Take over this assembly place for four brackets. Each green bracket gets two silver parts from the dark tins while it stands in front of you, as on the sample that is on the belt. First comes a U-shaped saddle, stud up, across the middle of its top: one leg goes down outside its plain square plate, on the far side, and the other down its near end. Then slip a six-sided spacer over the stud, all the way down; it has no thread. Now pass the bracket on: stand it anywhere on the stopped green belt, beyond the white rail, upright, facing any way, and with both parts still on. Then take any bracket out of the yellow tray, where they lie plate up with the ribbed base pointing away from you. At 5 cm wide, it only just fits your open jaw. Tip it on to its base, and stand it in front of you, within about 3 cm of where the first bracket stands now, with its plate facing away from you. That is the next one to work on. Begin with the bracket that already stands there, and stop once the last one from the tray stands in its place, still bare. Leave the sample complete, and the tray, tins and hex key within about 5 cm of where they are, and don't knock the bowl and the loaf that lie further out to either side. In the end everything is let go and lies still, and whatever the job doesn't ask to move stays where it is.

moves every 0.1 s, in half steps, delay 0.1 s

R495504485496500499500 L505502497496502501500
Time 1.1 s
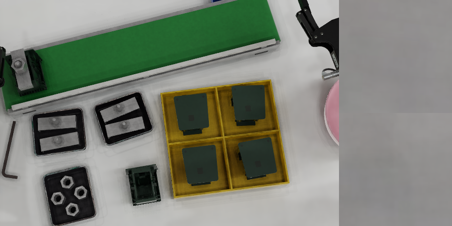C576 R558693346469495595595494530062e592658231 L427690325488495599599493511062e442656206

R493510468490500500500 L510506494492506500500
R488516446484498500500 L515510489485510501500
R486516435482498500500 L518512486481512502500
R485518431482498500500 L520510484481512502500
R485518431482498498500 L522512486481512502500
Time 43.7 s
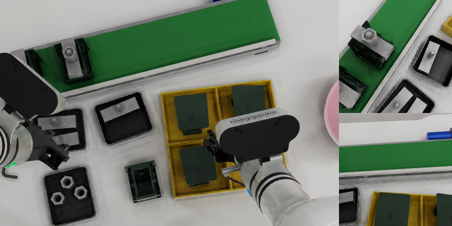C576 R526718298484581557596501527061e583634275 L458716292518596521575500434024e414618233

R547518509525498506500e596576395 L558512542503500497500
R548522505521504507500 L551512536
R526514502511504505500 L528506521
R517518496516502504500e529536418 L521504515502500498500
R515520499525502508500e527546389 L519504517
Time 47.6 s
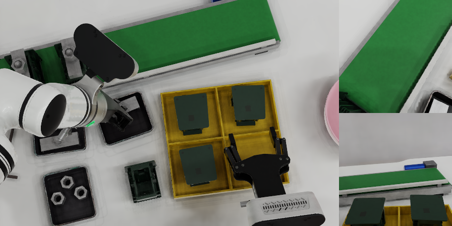C576 R534726297485546588599499517061e591658224 L479732310520595524575501434009e439630247

L498490500
L498478500
L501460494500492500492
L505448489500484500492
L508448481500476500492
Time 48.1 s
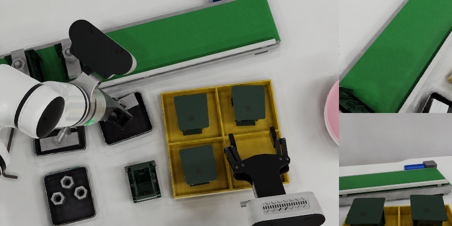C576 R534726297485546588599499517061e591658224 L479727310519595525579500438009e436628247

L509452477500470502492
L513462470500468502492
L518470467500468500492
L522484458500466500492
L523492454500464502492
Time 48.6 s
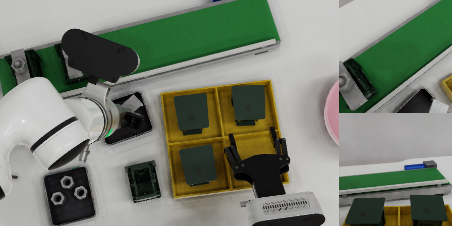C576 R534726297485546588599499517061e591658224 L482717304511595530594500466009e432625247

L528496447498466502492
L528494449500466500492
L526494450500466500492
L526496450500466500492
L526496450500464500492
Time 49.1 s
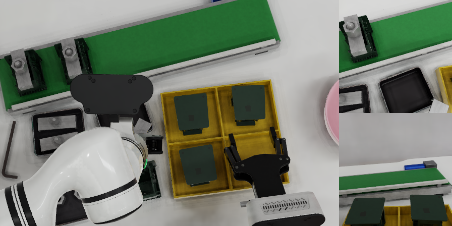C576 R534726297485546588599499517061e591658224 L488715292500595532600500500009e438631246

L526496450498464500492
L526494450498464500492
L527492455500464500492
L527494455500466500492
L523494460500468500492
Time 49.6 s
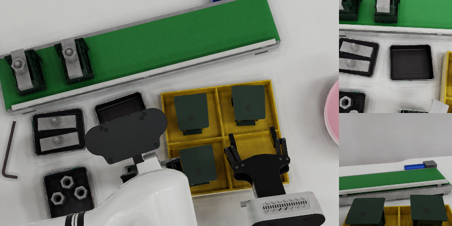C576 R534726297485546588599499517061e591658224 L494714280490595529594499534009e450637245

L514496473500478502492e534494512
L511496478500482502492e525484518
L508496481502484502492
L508498481500486500492
L505498485500488500492
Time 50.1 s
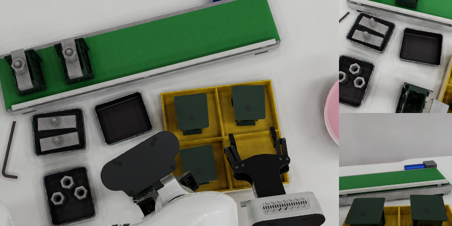C576 R534726297485546588599499517061e591658224 L498714274484595527586499552009e458637247

L503496488500488500492e513482515
L502498492500492500492e507474522
L503498497502494500492
L506498491502490500492
L507498487500492500492
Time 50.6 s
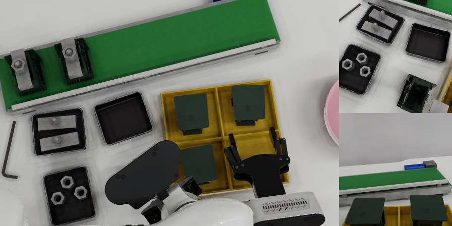C576 R534726297485546588599499517061e591658224 L499713271482595525580499559009e461635249

L501498496e508484512
Le501482513
hold
hold
hold
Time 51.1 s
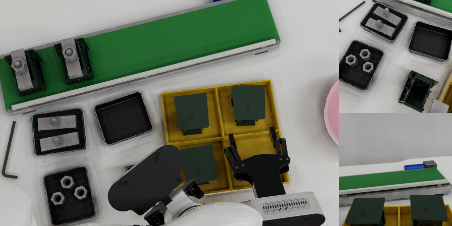C576 R534726297485546588599499517061e591658224 L499713270481595525579499561009e461634250

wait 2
L492500508
L482502516
L463504528
L451506536e454472514
L458512530e464474514
L473514520
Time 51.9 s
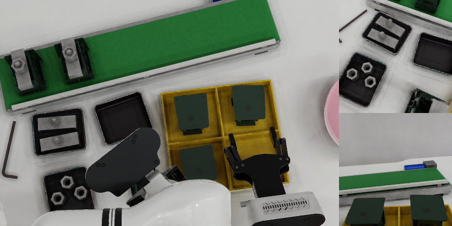C576 R534726297485546588599499517061e591658224 L492714276482595525579499562009e455631251

L490520506
L494522501
L500522500
L500522500
L500518500e507494506
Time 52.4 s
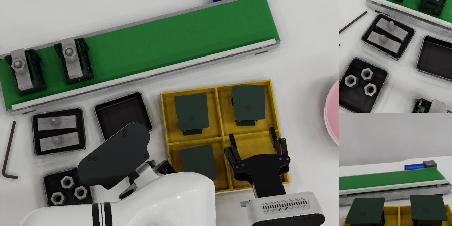C576 R534726297485546588599499517061e591658224 L490719278482595525579499562009e453631251

L500514498e506490508
L498506502500502502523
L498504502500502502523
L498502500500500500519
hold
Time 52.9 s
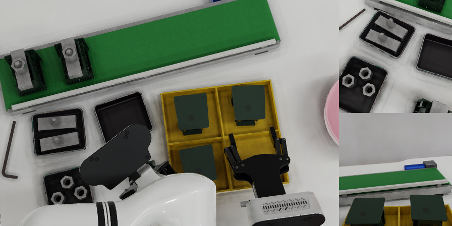C576 R534726297485546588599499517061e591658224 L490721278481595525579499561029e454630252

hold
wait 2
L502484498
L505470495
L486458489498506502500
L469454485496512499500
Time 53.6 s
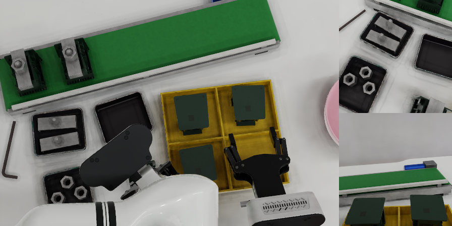C576 R534726297485546588599499517061e591658224 L490718277482595525580499560031e452628252

L444476485496518499500
L430502484494522499500
L426516483495524497500
L451510491497514497500
L455510490496512499500
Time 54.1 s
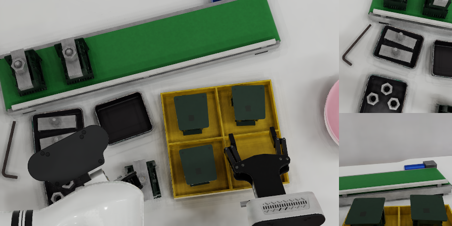C576 R534726297485546588599499517061e591658224 L476715274488596524589500546031e435623249

L458512488495518497500
L447512488496514499500
L459510491496510499500
L469508493496510499500
L477506495498506500500e475502476
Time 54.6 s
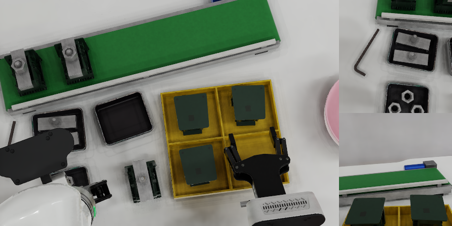C576 R534726297485546588599499517061e591658224 L466717272492597522594500534031e423619244

L481506494498504500500e479508475
L483504494498504500500
L482502498498504500500
L486504497498504500500
L485504495498504500500
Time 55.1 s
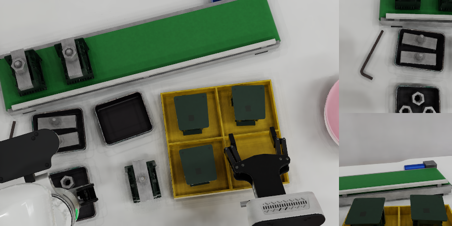C576 R534726297485546588599499517061e591658224 L462718271494598521596500529031e419619239

L483504494498504500500
L488504497e489506483
L497502497e494510488
hold
L496500499
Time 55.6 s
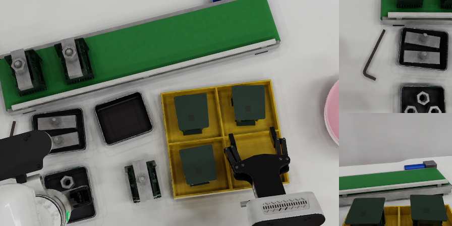C576 R534726297485546588599499517061e591658224 L460719270495598521596499527031e417619237

hold
hold
hold
hold
hold
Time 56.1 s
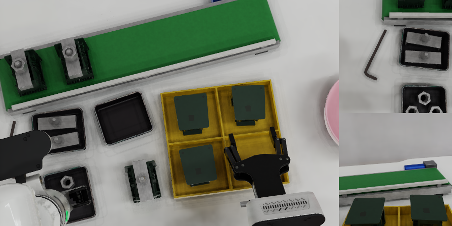C576 R534726297485546588599499517061e591658224 L460719270495598520596500527031e417619237

L496508507
L494518517
L493536531
L493548539
L493550531
L497548522
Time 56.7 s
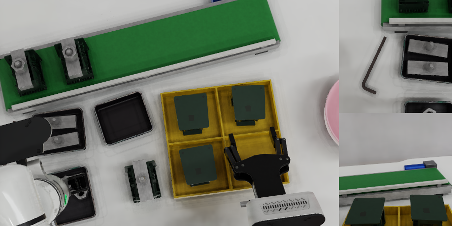C576 R534726297485546588599499517061e591658224 L457726277494598520596500526031e419622237

L500542510e513534489
L501536504e509532486
L502526498
L504516501
L502508500500500498469
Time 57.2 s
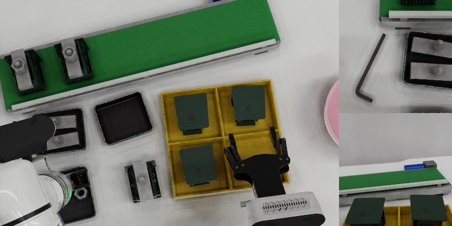C576 R534726297485546588599499517061e591658224 L457735279494598520596500527031e422628236

L502502502500500498469
L502500502500500500481
L502500502500500500481
L502500500500500500481
hold
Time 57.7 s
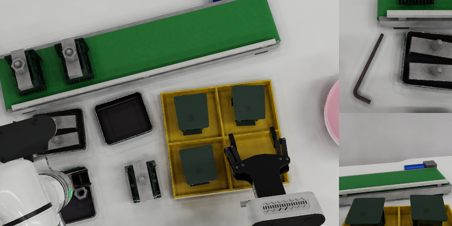C576 R534726297485546588599499517061e591658224 L457735279495598520596500526020e422628236

L500490498
L500478498
L513452495
L526432494
L555424486
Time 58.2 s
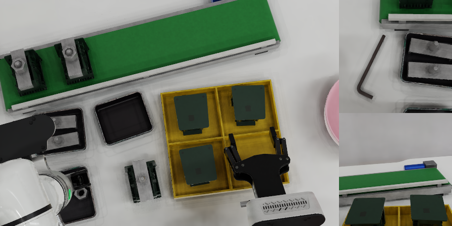C576 R534726297485546588599499517061e591658224 L459729278494598520596500527020e422626237

L568426479e521494525
L578444475e533506526
L571462477
L566470478
L542482487
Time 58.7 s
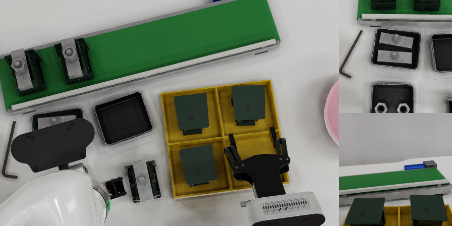C576 R534726297485546588599499517061e591658224 L474715273494598520596500528020e428625244

L538486488
L536486486
L546484486
L536486488
L527488492
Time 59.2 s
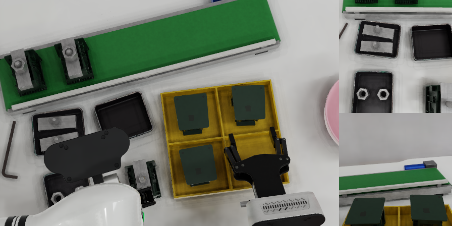C576 R534726297485546588599499517061e591658224 L484712269494598520596500527020e436626248

L520492492
L516494493
L516494493
L515494495
L515494495
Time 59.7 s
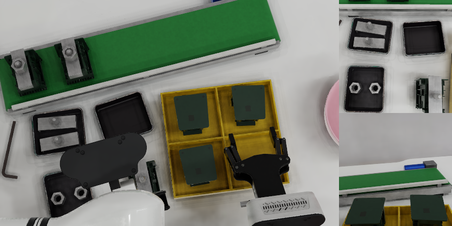C576 R534726297485546588599499517061e591658224 L489710268494598520596500527020e440627250

L513494495
L509496496
L504498499
hold
hold
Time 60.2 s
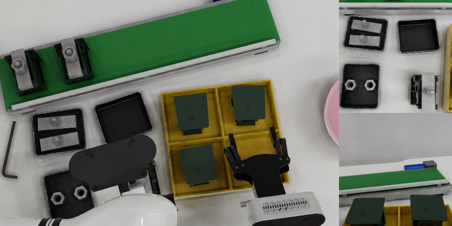C576 R534726297485546588599499517061e591658224 L491709267495598520596500527020e442627251

hold
L497500514
L496500528
L495504550
L494508562
L495514548
L498518526
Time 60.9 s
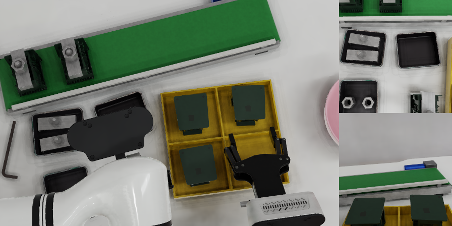C576 R534726297485546588599499517061e591658224 L489710276494598520596501526020e442625251

L502524509
L503528503
L504532501
L504536501
L502530500
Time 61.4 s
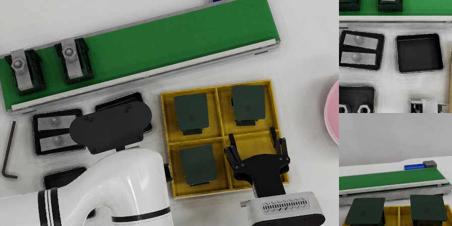C576 R534726297485546588599499517061e591658224 L489717278494598520596500527020e442627250

L502520500
L502510502500500498514
L502504500500500498513
L504502501502502498512
hold
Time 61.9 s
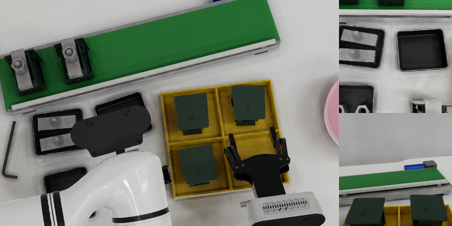C576 R534726297485546588599499517061e591658224 L489720278494598520596500527031e443629249

hold
hold
hold
L501490496502500500530
L502482492502500500530
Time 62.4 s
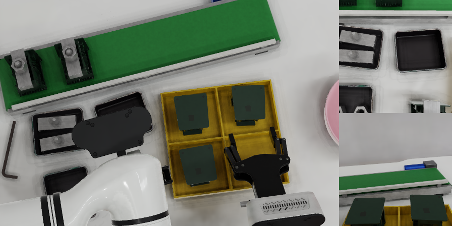C576 R534726297485546588599499517061e591658224 L490720278495598521596499527037e443629249

L502478480505504503520
L503480476509504504500
L504486472509506504500
L503490478507504504500
L500492482505504503500
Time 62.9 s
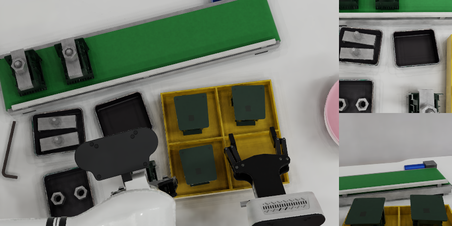C576 R534726297485546588599499517061e591658224 L491716274494596527597499525062e443630249

L501494486505504503500
L499496485505502503500
L502496484506502501500
L500496484508502502500
L501498488
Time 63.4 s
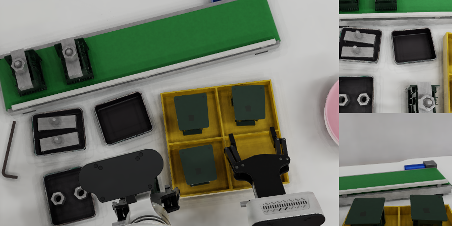C576 R534726297485546588599499517061e591658224 L492714270494594533597499523062e444631249

L499500494
hold
L496500499
L496500499
hold
hold
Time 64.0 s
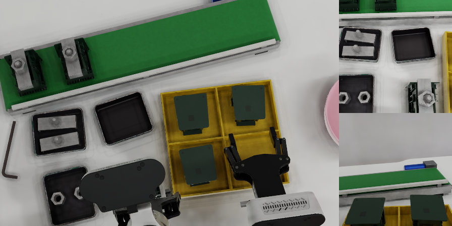C576 R534726297485546588599499517061e591658224 L492714269493594534597499522062e445632248

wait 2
L498508508502500502500
L497514514505500503500
L494528525510502502500
L495540532512502501500
L491544529512500503500
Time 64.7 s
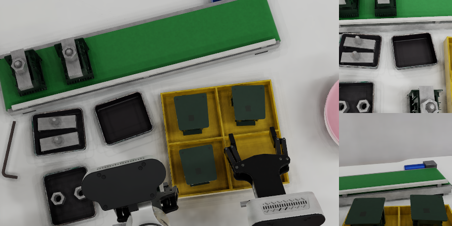C576 R534726297485546588599499517061e591658224 L491718273491592539598500522062e446634247

L495542523510500502500e502532474
L498538520506500501500e499534469
L496536516504498501500
L499526512
L500518508502500498500
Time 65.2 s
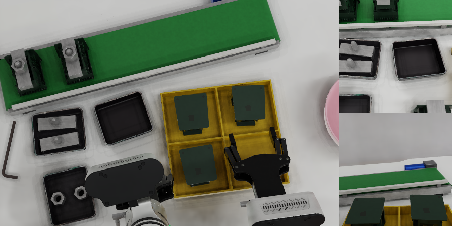C576 R534726297485546588599499517061e591658224 L489727279489589545597500522062e446640242

L501508504502502498492e495514485
L500504500500500500492e497512487
L502502498500498500484
L500500500500500500484
L498500502500500500484
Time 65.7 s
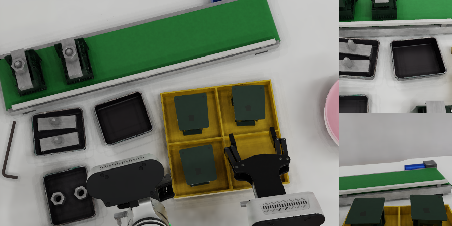C576 R534726297485546588599499517061e591658224 L489729279490588546598500522050e446642240

L498500502500500500484
L502500500500500500492
L502500500500500500492
L500492500500500500492
L500486500
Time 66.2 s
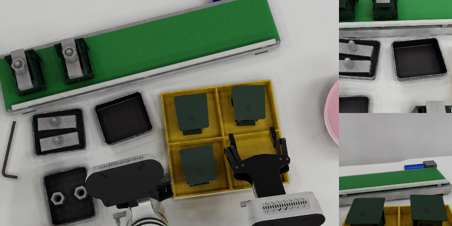C576 R534726297485546588599499517061e591658224 L489729279490588546598500522050e446641240

L495464503
L493448505
L490434510e483490502
L488430509e483488504
L488446506
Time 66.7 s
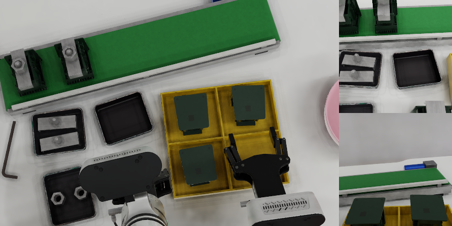C576 R534726297485546588599499517061e591658224 L488718280490588546598500522050e444639242

L493462505
L495482503
L497492503
hold
hold
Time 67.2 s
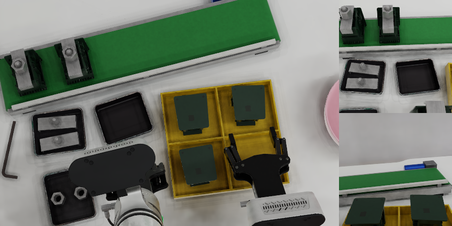C576 R534726297485546588599499517061e591658224 L487711281490588546598499522050e442637243

L495500515500500500505
L493500531
L492498555504498501500
L492498570
L493498568504498501500
L493498568506496499500
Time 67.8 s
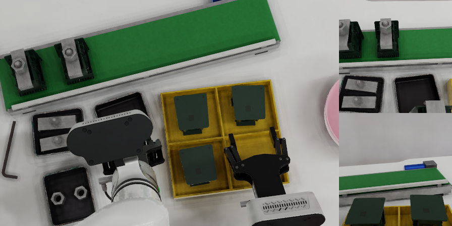C576 R534726297485546588599499517061e591658224 L485711292489588547598500522050e442634245

L494500570
L493498576504498501500
L492496578504496501500
L497498575504496499500
L497500575
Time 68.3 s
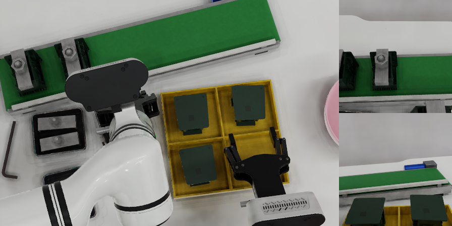C576 R534726297485546588599499517061e591658224 L483711309487586550597500524050e445630249

L495502575504498501500
L495502577
L496502571504498501500
L493516566504496499500
L495532560
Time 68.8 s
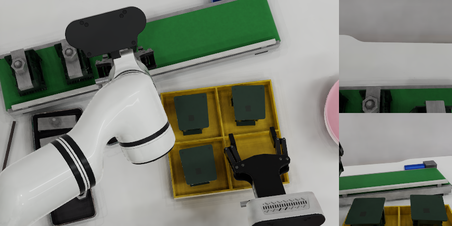C576 R534726297485546588599499517061e591658224 L482712328486584552597501525050e452628253

L495540538
L498538520
L499530506
L501520506
L501510506
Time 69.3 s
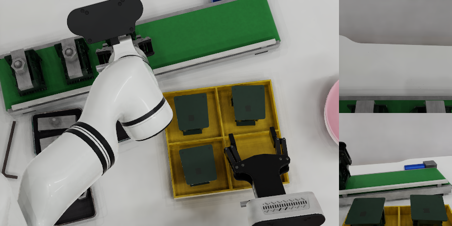C576 R534726297485546588599499517061e591658224 L480720334486584552596500526050e460629253

L503506507
L503504503502500500514
L504502501502500500513
L502502500500502500510e499492506
Le497492505
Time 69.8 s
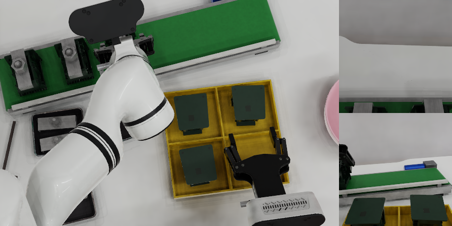C576 R534726297485546588599499517061e591658224 L481722335485584552596500526061e462630253

L499496504
hold
hold
L500492492
L501480486
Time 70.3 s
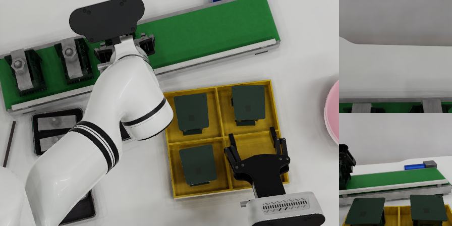C576 R534726297485546588599499517061e591658224 L481721335486584553597500526062e461628253

L506456473
L507438461
L498444452498510500500
L485460447496518499500
L462484442492524500500
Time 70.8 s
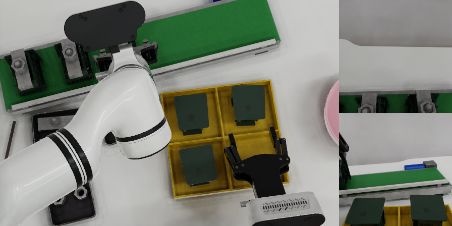C576 R534726297485546588599499517061e591658224 L482710327489584553597499522062e449624254

L455498438488532499500e403470474
L468504460492520498500e437476481
L470504462492520498495
L468506452490530498495
L463506463492520500490
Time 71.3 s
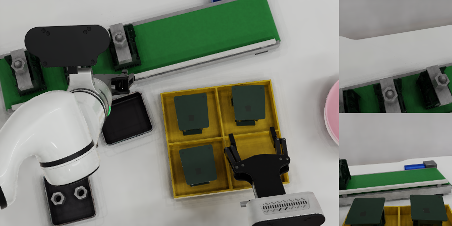C576 R534726297485546588599499517061e591658224 L473709316500588548600500500059e430619249

L468506460492520500490
L468504450490530500490
L464506461492518500490
L466504461492518500490
L464506449490530500490
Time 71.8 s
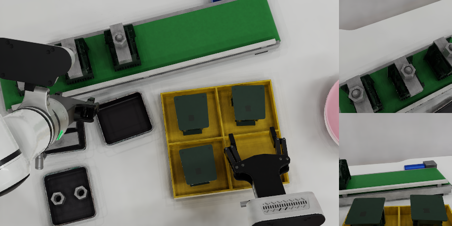C576 R534726297485546588599499517061e591658224 L464710306508591541598501479043e418612242

L466506461492518500490
L465504463493518503490
L464504453491530502491
L464504461491516502494
L465504465493514503500
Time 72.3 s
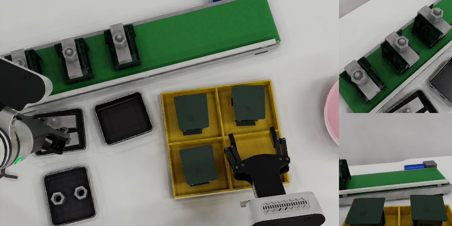C576 R534726297485546588599499517061e591658224 L455711295514594531590501457026e411605236

L466504459493524503500
L464506461491518502500
L470502471493512503500
L475502474495512503500e488502481
L475504474495510503500e490504481
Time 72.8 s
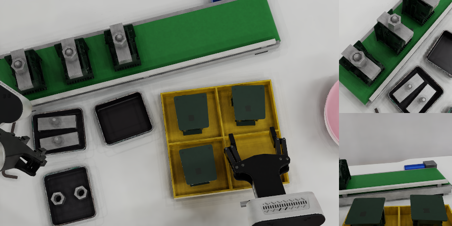C576 R534726297485546588599499517061e591658224 L447711288516596524581501442025e408601232

L483504478496508501500
L484502482496506501500
L487502485496504501500
L489502487498504502500
L489502485498506502500
